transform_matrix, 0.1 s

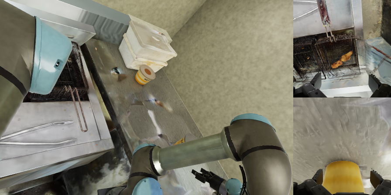R 96 -766 82, 71 1 -70, -1 100 1, 88. L 380 311 418, 47 1 -88, -3 100 0, 88. Camera -49 207 776, 53 -61 -58, -23 -77 60
right matrix: -0.704 -0.005 0.710 0.096 0.001 1.000 0.008 -0.766 -0.710 0.007 -0.704 0.082; gripper: 0.088
left matrix: -0.883 -0.027 0.469 0.380 -0.026 1.000 0.010 0.311 -0.469 -0.004 -0.883 0.418; gripper: 0.088

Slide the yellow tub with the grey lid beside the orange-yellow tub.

right matrix: -0.705 -0.005 0.709 0.106 -0.001 1.000 0.007 -0.767 -0.709 0.004 -0.705 0.076
